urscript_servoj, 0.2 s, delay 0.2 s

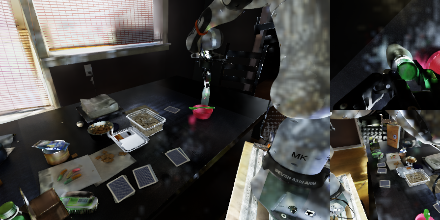R joints -37 35 -17 -94 0 126 -80, 401 -548 153, -15 -8 -99, -49 87 0, 27. Camera 130 454 493, 44 -77 -46, -87 -50 0
servoj([-0.6468, 0.6104, -0.2953, -1.6379, -0.0044, 2.1947, -1.4027])
rq_move(177)

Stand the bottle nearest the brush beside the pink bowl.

servoj([-0.6558, 0.6185, -0.2980, -1.6382, -0.0016, 2.2152, -1.4079])
rq_move(255)
